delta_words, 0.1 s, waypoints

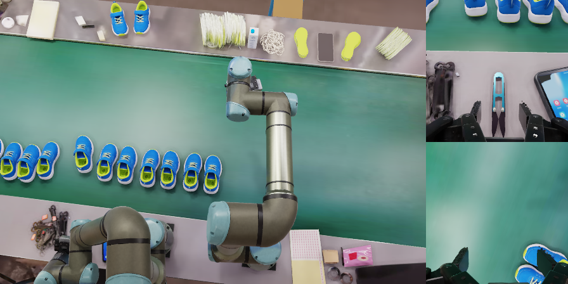R 84 1444 635, 0 100 0, 23 0 -97, 87. L -531 1672 160, 7 82 56, 99 0 -12, 52. Camera 1714, 0 95 32, 100 0 0

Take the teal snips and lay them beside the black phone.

R up 1 tipaway 0 open 1 L up 10 away 1 tipaway 0 open 29
